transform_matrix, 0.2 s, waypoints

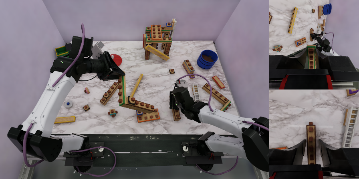R 255 -195 34, 70 2 -72, 4 -100 1, 49. L 276 111 292, 40 -69 -61, 6 -64 76, 31. Camera -107 49 848, 48 -1 -88, -1 -100 0
right matrix: 0.715 0.045 0.697 0.255 0.042 -0.999 0.021 -0.195 0.698 0.014 -0.716 0.034; gripper: 0.049
left matrix: 0.913 0.059 0.404 0.276 0.345 -0.642 -0.685 0.111 0.219 0.765 -0.606 0.292; gripper: 0.031

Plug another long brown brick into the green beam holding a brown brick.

right matrix: 0.711 0.062 0.700 0.261 0.045 -0.998 0.043 -0.191 0.701 0.001 -0.713 0.027; gripper: 0.050
left matrix: 0.912 0.058 0.406 0.276 0.346 -0.640 -0.686 0.111 0.220 0.766 -0.604 0.292; gripper: 0.000
